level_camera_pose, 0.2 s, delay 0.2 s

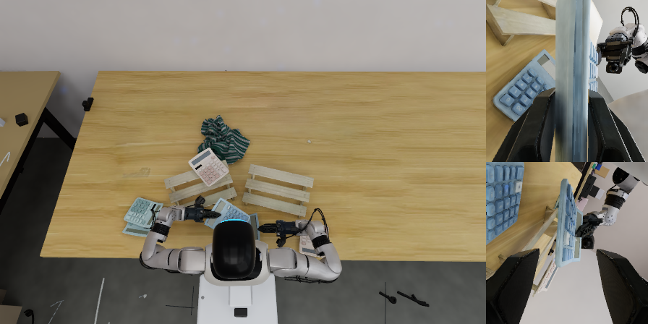R 68 1053 321, -98 19 5, -20 -89 -41, 46. L -105 1054 380, 96 27 8, 27 -77 -59, 17. Camera 1192, 0 86 51, 100 0 0
R517763330402519505480411459046 L474763345596527508527423441017

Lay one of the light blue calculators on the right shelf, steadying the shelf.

L478762346596526499520425437000
